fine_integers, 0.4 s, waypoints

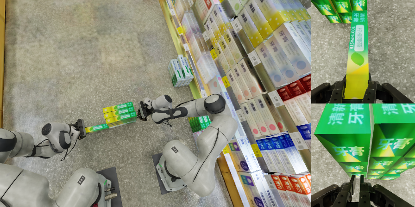R 400 -118 75, -1 62 -78, 100 2 0, 13. L 386 293 64, 3 -35 -94, -100 -3 -2, 38. Camera 101 -24 1317, 28 -21 -94, -26 -96 13
40035,-11795,7490,-18103,-18558,-6292,1272,38564,29303,6440,20611,-20075,3912,3789

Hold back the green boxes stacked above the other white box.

39872,-11253,7784,-18025,-18501,-6345,1258,37936,26275,5762,20263,-19676,4211,0
